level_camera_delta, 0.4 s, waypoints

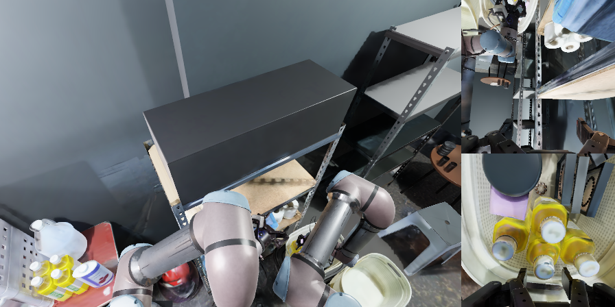R 398 1449 478, -33 93 -19, 50 0 -87, 52. L 183 908 431, 65 31 70, -73 0 68, 87. Camera 989, -1 75 66, 100 2 0

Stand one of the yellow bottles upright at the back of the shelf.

R500524499499500500501 L500500500
